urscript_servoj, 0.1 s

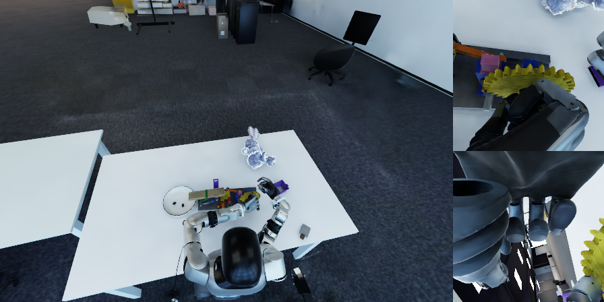R joints -36 -4 -41 -6 -7 46 59, 363 -141 206, 8 86 50, -100 6 7, 17, tips 7 -81 133, 6 -111 131, 13 -77 86, 27 -80 86, 39 -82 70. L joints -67 20 -77 5 78 6 -15, 339 -111 82, 69 -10 -72, 7 -98 19, 24, tips 8 74 134, 4 111 133, 10 78 86, 25 81 82, 38 84 71. Camera -129 50 1011, 66 -4 -75, -4 -100 2
servoj([-0.6277, -0.0653, -0.7126, -0.1016, -0.1151, 0.7979, 1.0385]) # right
rq_move(204) # right
set_thumb([0.007, -0.081, 0.133]) # right
set_index([0.006, -0.111, 0.131]) # right
set_middle([0.013, -0.077, 0.086]) # right
set_ring([0.027, -0.080, 0.086]) # right
set_little([0.039, -0.082, 0.070]) # right
servoj([-1.1613, 0.3572, -1.3363, 0.0820, 1.3568, 0.1078, -0.2628]) # left
rq_move(181) # left
set_thumb([0.008, 0.074, 0.134]) # left
set_index([0.004, 0.111, 0.133]) # left
set_middle([0.010, 0.078, 0.086]) # left
set_ring([0.025, 0.081, 0.082]) # left
set_little([0.038, 0.084, 0.071]) # left

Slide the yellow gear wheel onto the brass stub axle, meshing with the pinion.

rq_move(197) # right
set_thumb([0.007, -0.082, 0.133]) # right
set_index([0.007, -0.111, 0.131]) # right
set_ring([0.028, -0.080, 0.086]) # right
servoj([-1.1640, 0.3589, -1.3350, 0.0932, 1.3532, 0.1035, -0.2526]) # left
rq_move(255) # left
set_middle([0.010, 0.078, 0.085]) # left
